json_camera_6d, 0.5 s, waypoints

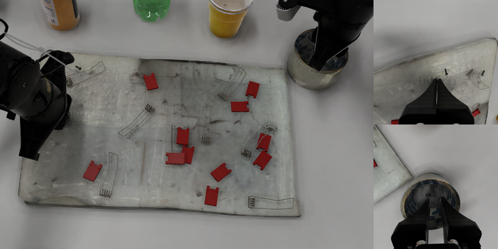R 213 -115 818, -7 35 93, 55 -77 33, 16. L -184 -11 755, 5 20 98, 24 -95 18, 0. Camera 710, 7 -44 -89
{"right": {"position": [0.213, -0.115, 0.818], "rotation": [-0.835, -0.534, 0.137, 0.546, -0.768, 0.334], "gripper": 0.016}, "left": {"position": [-0.184, -0.011, 0.755], "rotation": [-0.968, -0.229, 0.098, 0.244, -0.953, 0.181], "gripper": 0.000}}

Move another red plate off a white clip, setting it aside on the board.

{"right": {"position": [0.116, -0.078, 0.748], "rotation": [-0.412, -0.852, 0.323, 0.901, -0.327, 0.285], "gripper": 0.024}, "left": {"position": [-0.191, 0.003, 0.762], "rotation": [-0.971, -0.222, 0.089, 0.237, -0.945, 0.227], "gripper": 0.000}}
